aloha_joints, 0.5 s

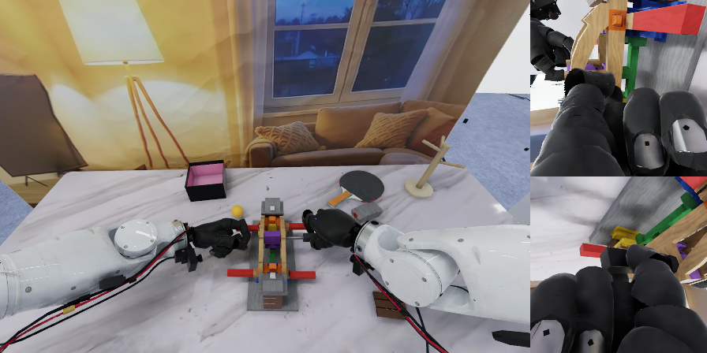R joints 0 -41 -47 -103 15 10 -31, 465 -111 125, 2 50 -86, -100 4 -1, 12, tips -49 -118 188, -40 -138 195, -50 -116 104, -25 -109 113, -14 -106 107. L joints 31 -49 14 -68 -62 -21 -17, 463 43 110, -24 -97 4, 69 -20 -70, 0, tips -10 132 200, -4 126 193, -23 116 122, -2 109 119, 11 106 112. Camera 164 -9 619, 72 1 -69, 0 -100 -2
[0.538, -0.864, 0.239, -1.193, -1.078, -0.366, -0.292, 0.00, -0.010, 0.132, 0.200, -0.004, 0.126, 0.193, -0.023, 0.116, 0.122, -0.002, 0.109, 0.119, 0.011, 0.106, 0.112, -0.006, -0.718, -0.819, -1.803, 0.263, 0.183, -0.536, 0.13, -0.049, -0.118, 0.188, -0.040, -0.138, 0.195, -0.050, -0.116, 0.104, -0.025, -0.109, 0.113, -0.014, -0.106, 0.107]

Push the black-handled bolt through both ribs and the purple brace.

[0.586, -0.931, 0.217, -1.110, -1.145, -0.387, -0.337, 0.00, -0.010, 0.132, 0.200, -0.004, 0.126, 0.193, -0.023, 0.116, 0.122, -0.002, 0.109, 0.119, 0.011, 0.106, 0.111, -0.006, -0.718, -0.819, -1.803, 0.263, 0.183, -0.536, 0.00, -0.050, -0.118, 0.188, -0.040, -0.138, 0.195, -0.050, -0.116, 0.104, -0.025, -0.109, 0.113, -0.014, -0.106, 0.107]
